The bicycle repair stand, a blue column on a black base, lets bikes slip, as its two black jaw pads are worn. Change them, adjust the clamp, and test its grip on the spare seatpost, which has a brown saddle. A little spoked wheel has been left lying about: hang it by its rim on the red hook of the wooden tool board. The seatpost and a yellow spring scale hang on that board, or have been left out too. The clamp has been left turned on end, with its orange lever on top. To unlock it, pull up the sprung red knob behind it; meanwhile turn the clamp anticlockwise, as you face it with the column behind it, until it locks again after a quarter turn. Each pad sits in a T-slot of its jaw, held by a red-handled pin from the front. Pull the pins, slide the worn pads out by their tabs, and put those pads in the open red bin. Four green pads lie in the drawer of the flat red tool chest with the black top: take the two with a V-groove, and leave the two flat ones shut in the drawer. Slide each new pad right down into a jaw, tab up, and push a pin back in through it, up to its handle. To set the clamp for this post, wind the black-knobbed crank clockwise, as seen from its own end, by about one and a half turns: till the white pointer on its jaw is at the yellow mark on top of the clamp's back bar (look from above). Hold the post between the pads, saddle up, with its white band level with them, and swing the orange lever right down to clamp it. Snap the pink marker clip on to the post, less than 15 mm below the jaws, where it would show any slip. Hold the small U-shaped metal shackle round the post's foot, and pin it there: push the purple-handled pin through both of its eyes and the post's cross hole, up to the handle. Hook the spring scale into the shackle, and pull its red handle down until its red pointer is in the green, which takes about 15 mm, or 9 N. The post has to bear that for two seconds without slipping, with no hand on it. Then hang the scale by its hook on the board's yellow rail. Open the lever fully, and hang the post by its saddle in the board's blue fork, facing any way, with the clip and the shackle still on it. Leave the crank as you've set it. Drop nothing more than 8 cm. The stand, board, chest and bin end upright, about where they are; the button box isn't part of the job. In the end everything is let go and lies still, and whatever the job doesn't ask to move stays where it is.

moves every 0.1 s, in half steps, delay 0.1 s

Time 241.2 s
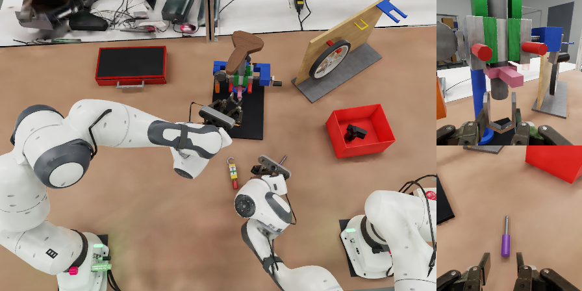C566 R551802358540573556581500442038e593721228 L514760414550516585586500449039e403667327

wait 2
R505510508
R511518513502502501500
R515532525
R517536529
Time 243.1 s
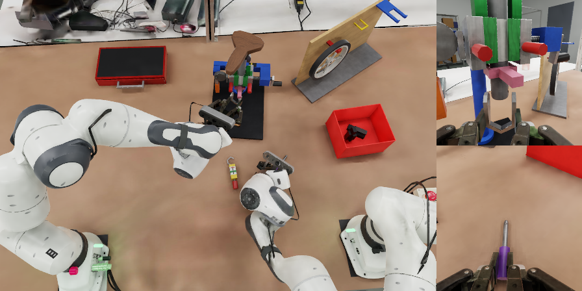C566 R558814367541572556580500441015e586724233 L514760414550516585586500449039e403667327

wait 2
R500486500
R500472500
R501438498
R500418496
R501444494
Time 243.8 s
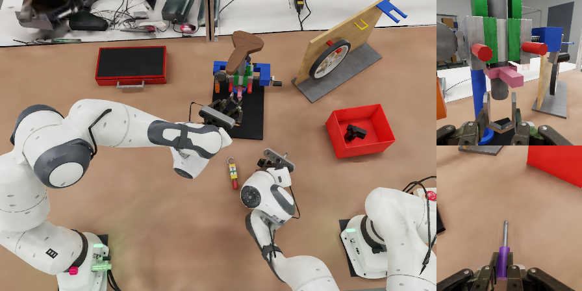C566 R557806367541572557581501441015e587722232 L514760414550516585586500449039e403667327

R503486495
R505508503
R501502505
hold
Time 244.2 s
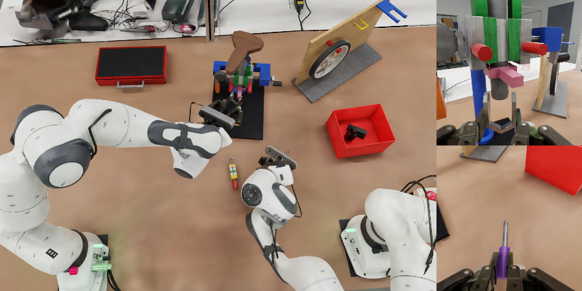C566 R558801367541572556581500441015e589719231 L514760414550516585586500449039e403667327

hold
hold
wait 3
R500496507499494502490
R501494514498486503490
